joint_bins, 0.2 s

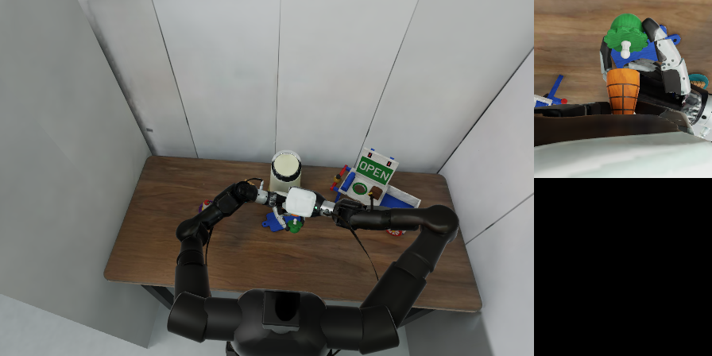R joints -81 -53 90 -29 -49 12 7, 419 -45 209, 46 0 -89, -3 100 -2, 26, tips -42 132 169, -41 182 164, -32 123 100, -54 126 97, -74 129 93. L joints -55 25 -51 23 -22 4 -51, 369 -42 129, -87 -41 -27, 47 -86 -21, 47, tips 12 120 181, 13 189 175, 16 127 110, 35 129 106, 53 131 102. Camera -137 25 1165, 57 4 -82, 6 -100 0

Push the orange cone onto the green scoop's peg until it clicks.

135 129 118 128 125 122 134 0 128 128 128 128 128 128 128 128 128 128 128 128 128 128 128 128 128 128 128 128 128 128 0 128 128 128 128 128 128 128 128 128 128 128 128 128 128 128
